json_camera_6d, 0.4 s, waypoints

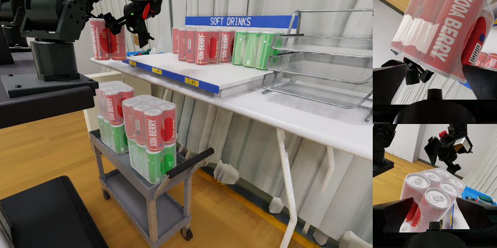R -241 -358 703, -75 -8 66, 54 -64 54, 86. L -352 -411 800, 74 61 -30, 34 4 94, 86. Camera 205, 2 -89 -45
{"right": {"position": [-0.241, -0.358, 0.703], "rotation": [-0.379, -0.763, -0.523, 0.543, -0.641, 0.542], "gripper": 0.086}, "left": {"position": [-0.352, -0.411, 0.800], "rotation": [-0.582, 0.793, 0.180, 0.344, 0.039, 0.938], "gripper": 0.086}}

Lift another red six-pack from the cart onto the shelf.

{"right": {"position": [-0.217, -0.409, 0.724], "rotation": [-0.441, -0.676, -0.590, 0.547, -0.724, 0.421], "gripper": 0.086}, "left": {"position": [-0.327, -0.429, 0.780], "rotation": [-0.590, 0.804, 0.070, 0.366, 0.189, 0.911], "gripper": 0.086}}
